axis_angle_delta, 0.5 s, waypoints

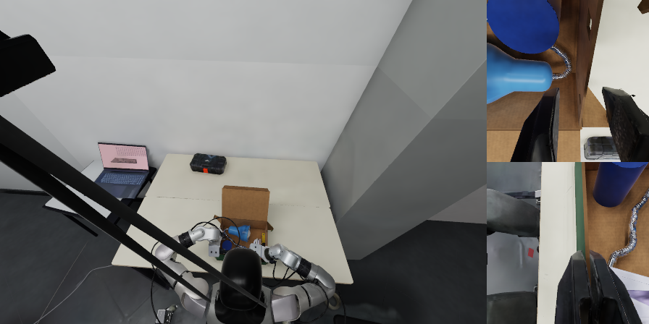R 196 -33 88, 2 72 -69, 100 -4 -1, 3. L 284 124 117, 35 0 -94, 3 100 1, 33. Camera -79 -15 1034, 69 4 -72, 5 -100 0

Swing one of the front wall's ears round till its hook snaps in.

right gripper: 0.0
left position: -4.2 0.8 1.3; rotation: -0.15 0.60 0.79 18.0; gripper: 5.5
